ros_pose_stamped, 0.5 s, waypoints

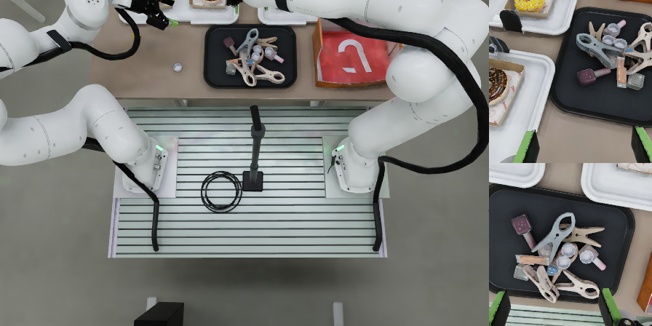R 370 0 230, 4 2 -100, 14 -99 -2, 87. L 386 242 187, 11 -76 -65, -97 -22 9, 88. Camera -315 8 1108, 22 1 -98, 1 -100 -1
right_pose: {position: {x: 0.3705, y: -0.0003, z: 0.2304}, orientation: {x: -0.997, y: -0.069, z: -0.022, w: 0.009}}
right_gripper: {position: 0.0870}
left_pose: {position: {x: 0.3861, y: 0.2421, z: 0.1870}, orientation: {x: 0.719, y: -0.553, z: 0.302, w: 0.293}}
left_gripper: {position: 0.0876}

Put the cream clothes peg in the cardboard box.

right_pose: {position: {x: 0.3573, y: 0.0186, z: 0.2357}, orientation: {x: -0.999, y: -0.038, z: 0.001, w: 0.003}}
left_pose: {position: {x: 0.3693, y: 0.2456, z: 0.2015}, orientation: {x: 0.658, y: -0.587, z: 0.334, w: 0.334}}
